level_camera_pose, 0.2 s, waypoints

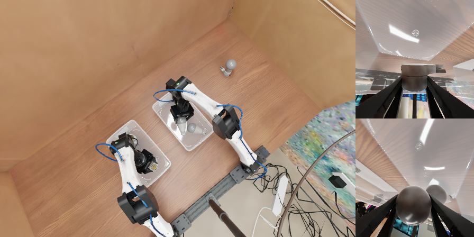R 8 948 224, -9 87 -49, 92 26 29, 58. L -130 946 -10, 50 82 -30, 52 0 85, 41. Camera 1026, -1 97 24, 100 1 0
R502737306491587451592526529058 L468736247550582470552500585041

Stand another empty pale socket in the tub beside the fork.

R501743305492584447594525525018 L468743246554576464554501584000
